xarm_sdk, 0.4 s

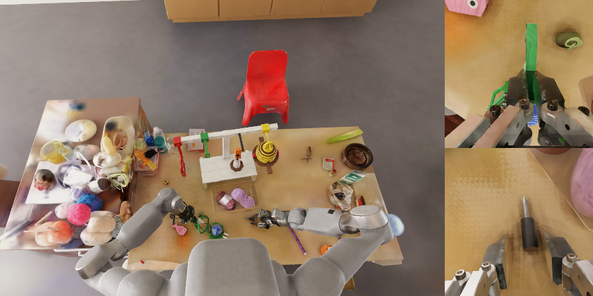R 333 -155 11, 17 62 -77, 96 -27 0, 35. L 325 149 72, -14 -29 -95, 90 -43 0, 8. Camera 32 10 1451, 46 -1 -89, -4 -100 -1
right.set_servo_cartesian([332.6, -155.0, 11.0, -180.0, -39.9, 74.4])
right.set_gripper_position(334)
left.set_servo_cartesian([325.4, 149.1, 72.2, 180.0, 18.6, 64.5])
left.set_gripper_position(76)

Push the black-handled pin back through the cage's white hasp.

right.set_servo_cartesian([335.2, -154.8, 11.1, -180.0, -40.0, 74.8])
right.set_gripper_position(0)
left.set_servo_cartesian([325.3, 149.2, 72.2, 179.9, 18.6, 64.5])
left.set_gripper_position(0)
